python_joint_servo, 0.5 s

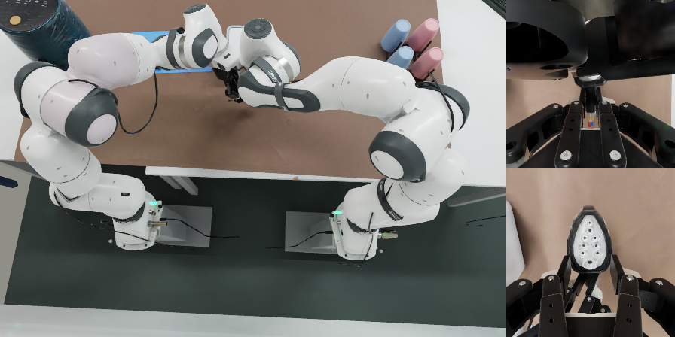R joints 4 7 42 -123 -3 130 134, 389 -1 106, -1 5 -100, -100 -8 0, 45. L joints -6 11 -31 -124 -29 123 72, 387 39 73, -35 -35 -87, -93 3 36, 15. Camera -142 -28 1145, 24 1 -97, 4 -100 0
right.servo_j([0.063, 0.119, 0.728, -2.141, -0.046, 2.269, 2.334])
right.gripper.move(0.045)
left.servo_j([-0.108, 0.188, -0.545, -2.156, -0.498, 2.155, 1.256])
left.gripper.move(0.015)

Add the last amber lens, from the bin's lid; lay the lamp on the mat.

right.servo_j([0.027, -0.018, 0.687, -2.118, 0.029, 2.164, 1.819])
right.gripper.move(0.057)
left.gripper.move(0.000)
